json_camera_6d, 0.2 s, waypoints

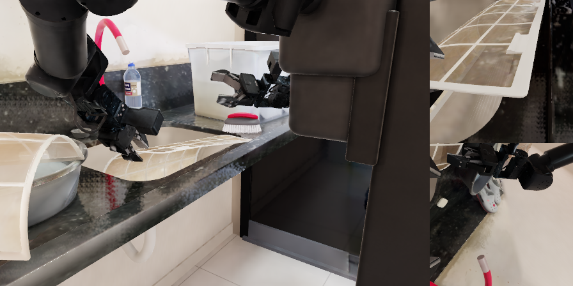R -1 -154 974, -94 -2 -33, -19 -78 60, 85. L -186 19 859, 28 51 81, -29 85 -43, 30. Camera 328, 0 -95 -30
{"right": {"position": [-0.001, -0.154, 0.974], "rotation": [0.272, -0.627, -0.730, -0.192, -0.779, 0.598], "gripper": 0.085}, "left": {"position": [-0.186, 0.019, 0.859], "rotation": [0.913, 0.116, -0.390, -0.294, 0.851, -0.435], "gripper": 0.030}}

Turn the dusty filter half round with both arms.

{"right": {"position": [-0.006, -0.157, 0.968], "rotation": [0.304, -0.597, -0.743, -0.189, -0.802, 0.567], "gripper": 0.085}, "left": {"position": [-0.194, 0.003, 0.859], "rotation": [0.914, 0.119, -0.389, -0.288, 0.864, -0.412], "gripper": 0.000}}
